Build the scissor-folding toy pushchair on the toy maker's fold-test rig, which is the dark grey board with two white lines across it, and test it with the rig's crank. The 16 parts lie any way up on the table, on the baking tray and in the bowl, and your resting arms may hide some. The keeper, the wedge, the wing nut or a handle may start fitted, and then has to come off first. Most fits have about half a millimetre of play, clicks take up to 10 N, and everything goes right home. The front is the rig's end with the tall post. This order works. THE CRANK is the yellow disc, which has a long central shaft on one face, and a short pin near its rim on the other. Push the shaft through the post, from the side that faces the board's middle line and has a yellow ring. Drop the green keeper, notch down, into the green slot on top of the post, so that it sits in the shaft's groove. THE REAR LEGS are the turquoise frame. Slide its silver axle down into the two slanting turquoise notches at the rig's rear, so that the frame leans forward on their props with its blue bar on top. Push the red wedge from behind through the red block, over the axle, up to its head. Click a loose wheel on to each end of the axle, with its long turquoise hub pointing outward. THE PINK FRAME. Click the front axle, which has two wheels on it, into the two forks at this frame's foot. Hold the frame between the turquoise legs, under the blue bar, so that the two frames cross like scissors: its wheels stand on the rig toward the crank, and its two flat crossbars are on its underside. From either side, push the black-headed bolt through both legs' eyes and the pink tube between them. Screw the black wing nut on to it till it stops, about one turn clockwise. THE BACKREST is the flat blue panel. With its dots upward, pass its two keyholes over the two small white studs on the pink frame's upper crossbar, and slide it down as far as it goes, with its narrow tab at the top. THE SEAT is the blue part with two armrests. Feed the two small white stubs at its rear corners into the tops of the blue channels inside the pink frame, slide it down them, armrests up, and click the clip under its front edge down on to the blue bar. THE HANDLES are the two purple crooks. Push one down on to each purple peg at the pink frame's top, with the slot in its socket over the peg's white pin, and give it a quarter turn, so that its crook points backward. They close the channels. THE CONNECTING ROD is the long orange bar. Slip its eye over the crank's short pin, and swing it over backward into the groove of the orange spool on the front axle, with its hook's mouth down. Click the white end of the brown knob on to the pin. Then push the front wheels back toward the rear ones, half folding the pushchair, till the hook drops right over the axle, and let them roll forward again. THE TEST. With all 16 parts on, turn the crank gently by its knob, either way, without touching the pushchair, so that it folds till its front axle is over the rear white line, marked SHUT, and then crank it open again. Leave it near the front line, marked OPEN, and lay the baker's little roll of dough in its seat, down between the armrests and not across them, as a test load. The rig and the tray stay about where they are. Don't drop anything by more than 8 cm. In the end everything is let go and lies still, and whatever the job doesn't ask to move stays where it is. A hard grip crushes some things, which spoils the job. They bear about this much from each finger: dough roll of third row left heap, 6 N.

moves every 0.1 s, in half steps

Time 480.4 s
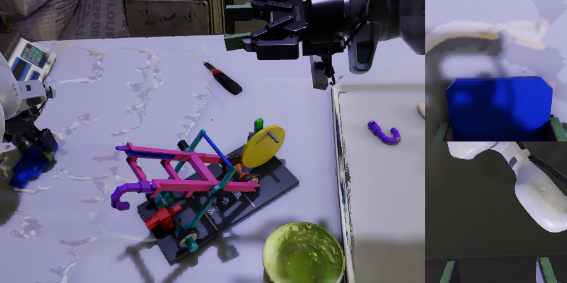C550 R496598386401510504496500400064e594546277 L371709416500600496595498470075e408580324

R407464507501504494500 L540384485485484490490
R404462511499504494500 L574366470474470481490
R412462514497504494500 L603360464467460474490
R444470516495504495500 L625366462461452469490
R472478517494504497500 L637376466460450465490
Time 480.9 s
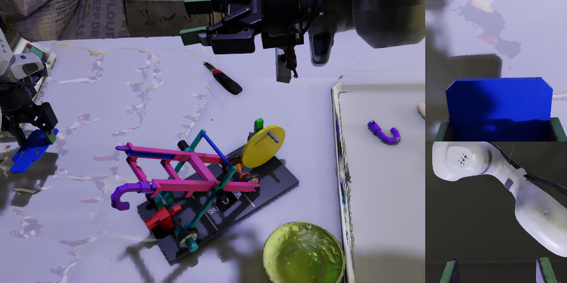C550 R481593385401513505496502400064e591546278 L382689410512597478599486493075e411575322

R492488517494504499500 L639382468460448463490
R500492518494504499500 L636386470460448463490
R500494518494504499500 L634386474460448463490
R500494516494502499500 L634386476460448463490
R498494514 L634386477460448461490
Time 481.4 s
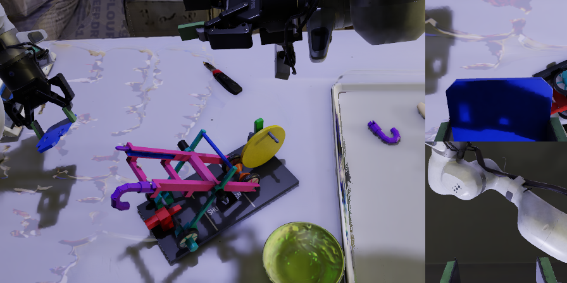C550 R481593386401513506494501400064e590546278 L402672403536585462592473528075e412575322

R497496508 L634386477460448461490
R496500504 L632384477460448461490
R496504500 L632380475460446461490
R498504500 L630374471461446459490
L631368465460446461490
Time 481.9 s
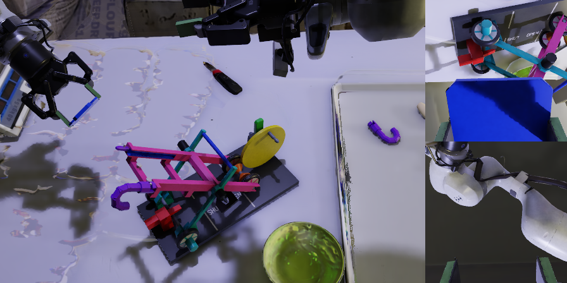C550 R480592387401514506494500400064e591547279 L424656400564564458571471564075e411574322

L632364455458446461490
L635362449458446461490
L638360444458446461490
L636362442458444461490
L634364441458444463490
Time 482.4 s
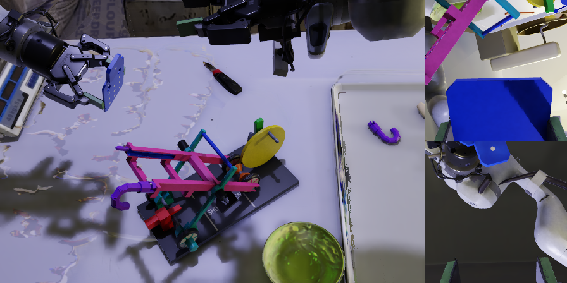C550 R480592388401513505495500400064e592548280 L447634395588535469538484591075e414563312

L632368443460442465490
L617386447465446470490
L603400450469450474490
L571432460480464484490
L544456471491474491490
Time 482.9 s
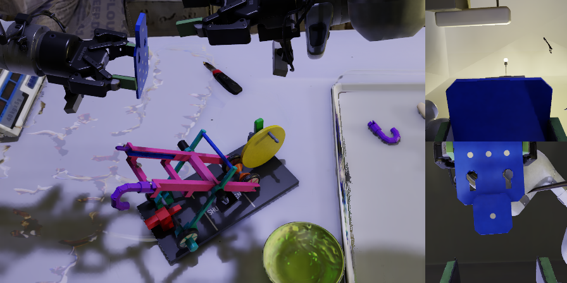C550 R480592387401513505495500400064e592548280 L464618389598517487513501599075e419551297

L526470483499482494490
L519476492501486494490
L517478496501488494490
L516478498503490494490
L515480496503492494490
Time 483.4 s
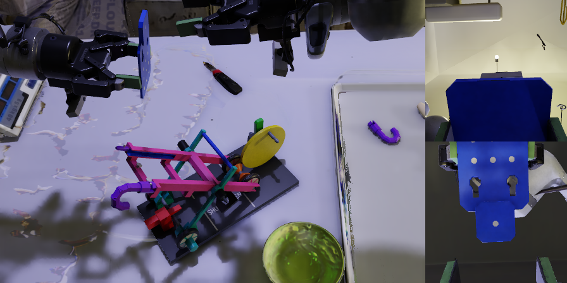C550 R480592387401513505495500400064e592548280 L465616388598515491509502600075e421549293

L511484493502494496490
L507492493
L503498494
hold
L498502502
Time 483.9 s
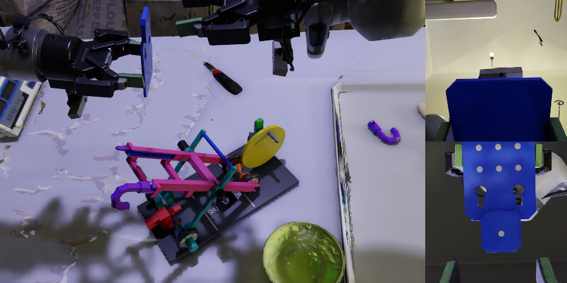C550 R480592387401513505495500400064e591547280 L467614387599514494506502600075e422547290

L497502506
L497502506
L497502506
L497502506
L497502506
L497502506
L497502506
L497502506
L498502504
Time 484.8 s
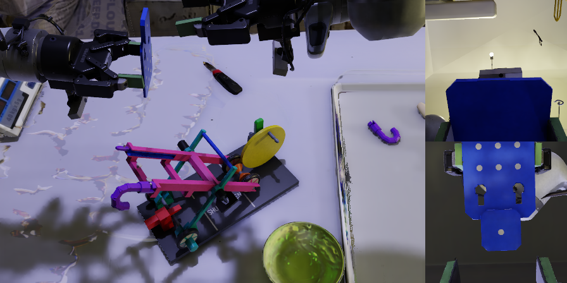C550 R480592387401514505495500400064e591547280 L467615387599514494506501600075e422547290

hold
hold
hold
hold
hold
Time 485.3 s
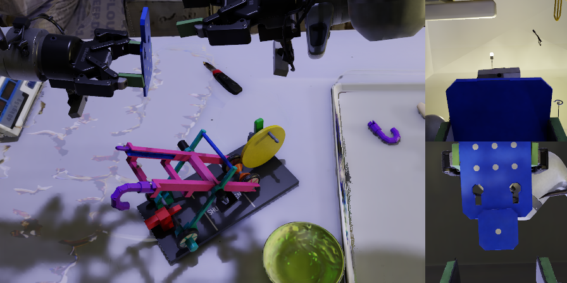C550 R480592387401514505494500400064e591547280 L467615388599514494506501600075e422547291

L500498496
L500498496
L500498496
R486502500500500502500 L500498496
R472506501500500504500
R458508501501500506500
R445510502501498508500
R443508505501498510500
R444504510501498512500
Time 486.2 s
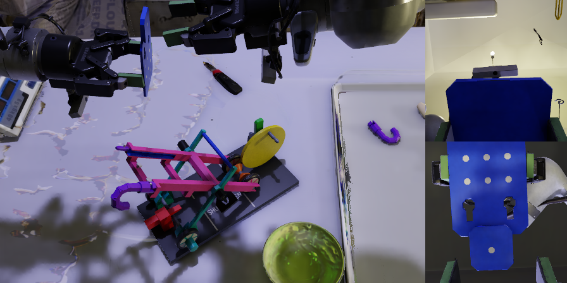C550 R474595385401515505495499400064e590548281 L467615388599514493507501600075e422547291

R452498516503498512500
R455494519505498513500
R459492521505500513500
R459494521505500511500
R468494518505500511500
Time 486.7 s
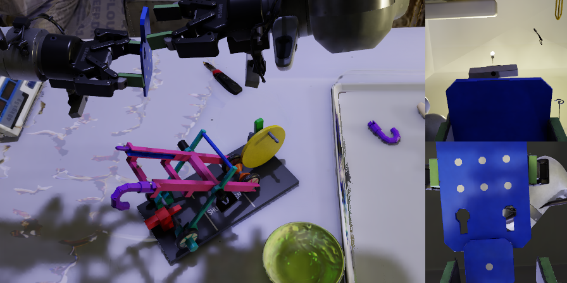C550 R469596386401514505495498400064e590550285 L467615388599514493507501600075e422547291

R474494517505498511500
R482494518505498511500
R486494518505500509500
R488494517505500509500
R486494516505500509500
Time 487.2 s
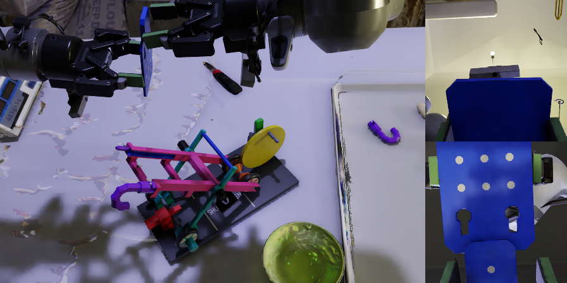C550 R467595386401513505495499400064e591551287 L467615388599514493507501600075e422547291

R486496514503498508500
R491498511501498506500
R495500507
hold
hold
